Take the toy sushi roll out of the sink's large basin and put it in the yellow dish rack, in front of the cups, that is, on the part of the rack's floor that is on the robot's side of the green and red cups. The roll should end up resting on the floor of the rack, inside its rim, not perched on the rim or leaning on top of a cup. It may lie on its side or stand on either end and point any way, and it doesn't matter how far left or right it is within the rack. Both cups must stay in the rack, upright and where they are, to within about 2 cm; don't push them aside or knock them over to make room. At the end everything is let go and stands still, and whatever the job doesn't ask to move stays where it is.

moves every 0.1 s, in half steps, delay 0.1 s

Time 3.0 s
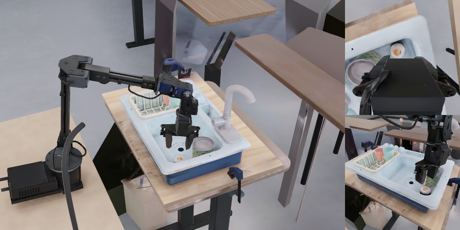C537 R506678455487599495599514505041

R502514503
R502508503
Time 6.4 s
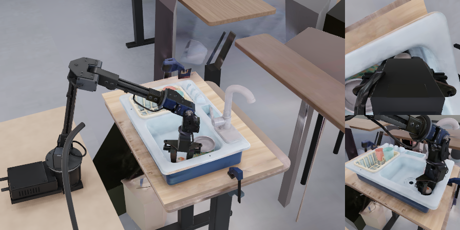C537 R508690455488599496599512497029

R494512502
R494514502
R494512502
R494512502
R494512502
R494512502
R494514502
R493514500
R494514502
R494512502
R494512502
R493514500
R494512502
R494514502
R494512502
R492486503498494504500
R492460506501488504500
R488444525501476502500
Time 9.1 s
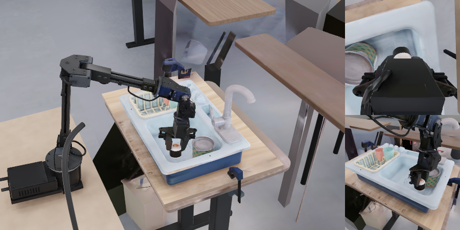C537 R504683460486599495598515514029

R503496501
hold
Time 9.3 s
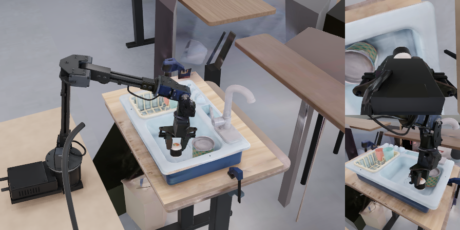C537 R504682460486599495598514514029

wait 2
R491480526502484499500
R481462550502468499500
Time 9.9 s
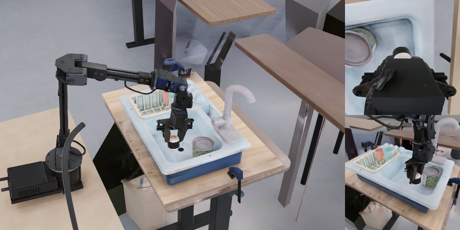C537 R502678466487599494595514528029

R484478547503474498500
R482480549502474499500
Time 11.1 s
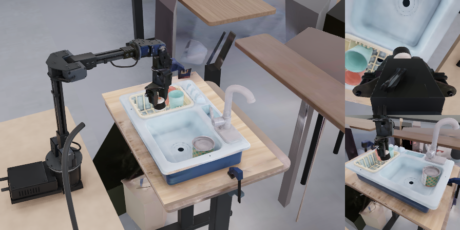C537 R491668497496600493565507576029

R482514551500476500500
R483524546500476500500
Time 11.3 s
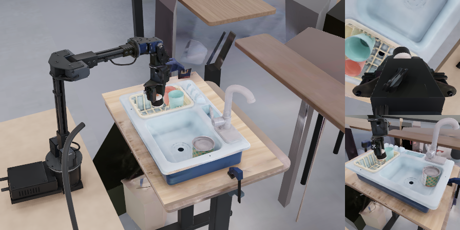C537 R489668503497600493557508582029

R485530545502474499500
R483530546502474499500
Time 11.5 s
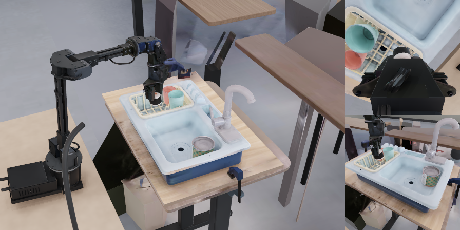C537 R487670507498600493550507586029

R489522527500486500500
R493526515498488501500
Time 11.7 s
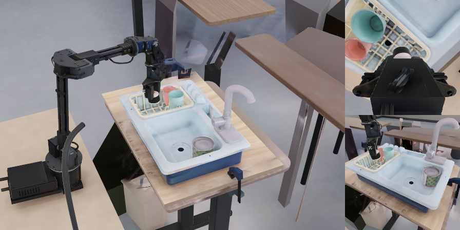C537 R486672511499600494544506590029

R497532509498488501500
R497532509498488501500
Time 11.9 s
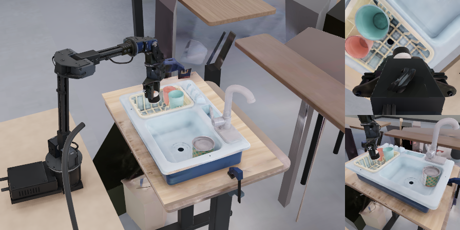C537 R486673512500600495540505591029

R496532505498490501500
R496528505498492501500
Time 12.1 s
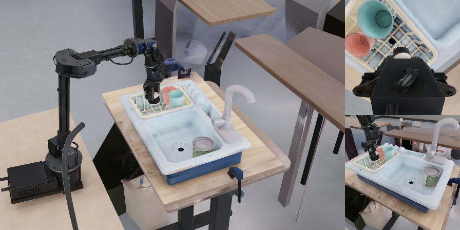C537 R486675513501600495536505593029

R495526503498494501500
R495524503498492501500
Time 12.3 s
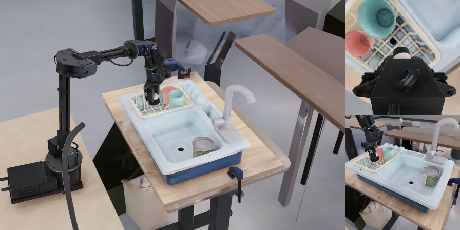C537 R486676514501600495534504594029

R497524502498492501500
R496522505499494503500
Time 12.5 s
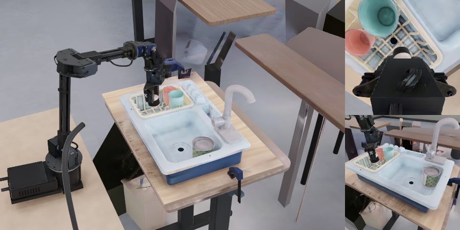C537 R485678514502600495531504595029

R497518499
R497514499
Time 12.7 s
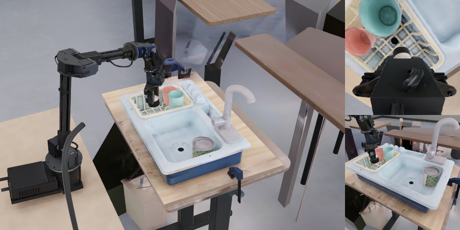C537 R485679515502600495530504595029

R497512499
R499510498
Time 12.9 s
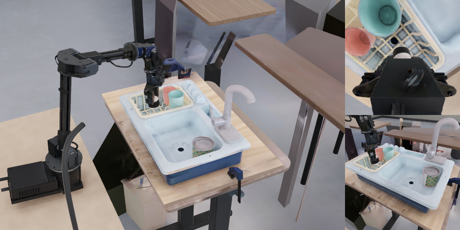C537 R485679515502600495529504595029

R497510499
R499510498
R499508498
R500504500
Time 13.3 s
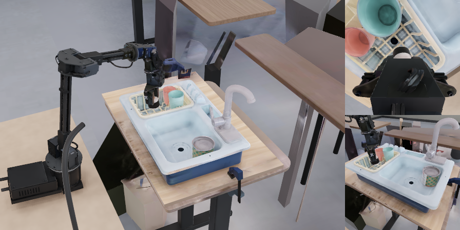C537 R485680515501600495529505596029

hold
hold
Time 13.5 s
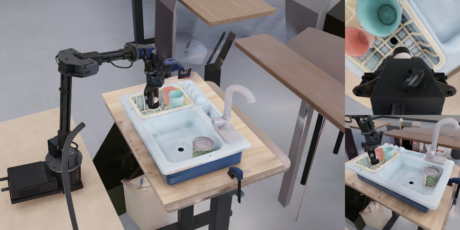C537 R485680515501600494529505596029

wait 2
R499514498
R497522499
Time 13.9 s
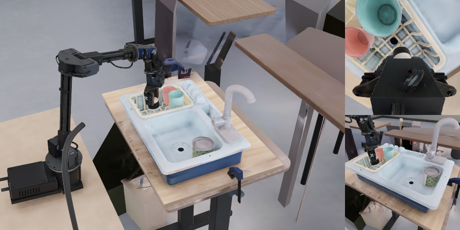C537 R485680515501600495529505596029

R496526498
R496520498
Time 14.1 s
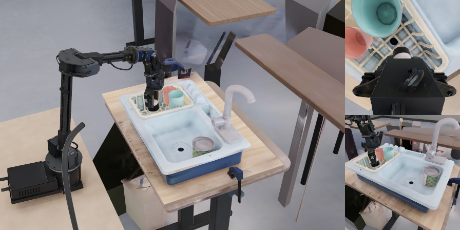C537 R485683515501600495529505596029

R496518498
R497514499
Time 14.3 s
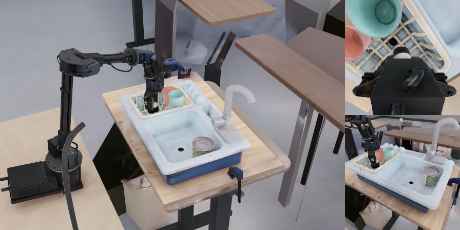C537 R485685515501600495528505596029

R499516498
R497514499
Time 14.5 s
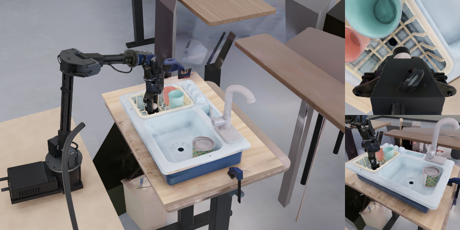C537 R484686515501600495528505596029

R497512499
R499506498
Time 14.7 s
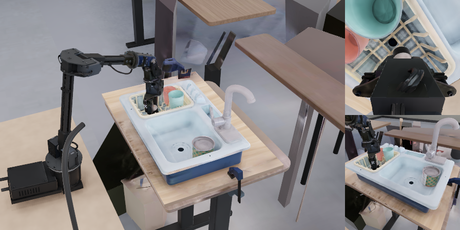C537 R484688515501600495528505596029

hold
hold
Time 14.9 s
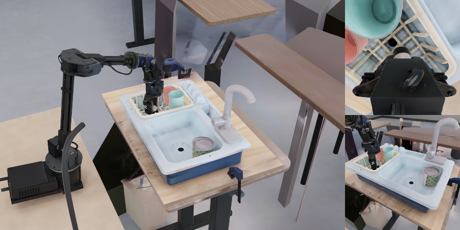C537 R484688515501600495528505596029

hold
R498500501500502500522
R500502500500502500522
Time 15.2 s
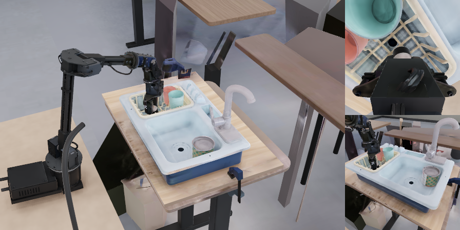C537 R484688515501600495528505596032

R500500500500500500514
hold
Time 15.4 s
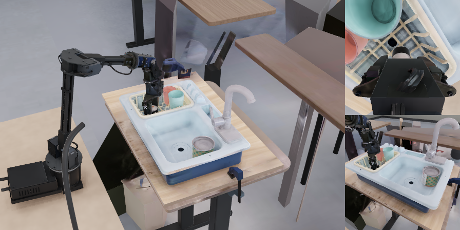C537 R484688515501600495528505596049

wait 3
R499456498
R496410498
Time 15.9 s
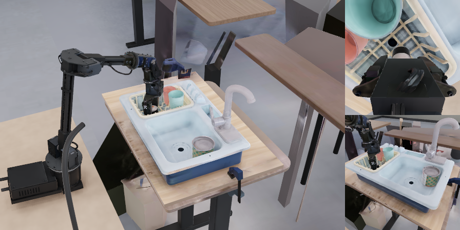C537 R484688514500600494528506596049

R491384497
R483376500505500494500
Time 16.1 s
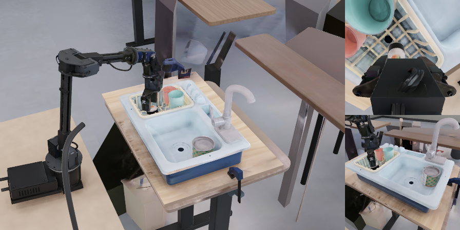C537 R483680513499600491528509595049

R487424502
R496468505
